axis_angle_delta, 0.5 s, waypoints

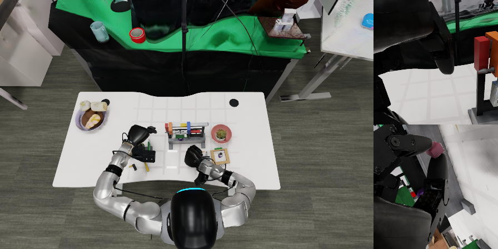R 301 -54 52, 58 -34 -74, 28 94 -21, 9, tips -8 79 125, 2 98 123, -44 50 62. L 349 164 187, 9 -26 -96, -70 68 -24, 73, tips -18 -43 127, -21 -129 126, -52 -47 58. Camera 1 3 1077, 42 -2 -91, -8 -100 -2

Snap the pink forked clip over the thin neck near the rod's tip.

right position: 0.6 10.9 5.7; rotation: 0.10 -0.59 0.80 25.0; gripper: 0.0; index: 0.0 0.0 0.0
left position: 0.0 0.0 0.0; rotation: 0.11 0.87 0.48 0.1; gripper: 7.9; thumb: 0.0 0.0 0.0; index: 0.0 0.0 0.0
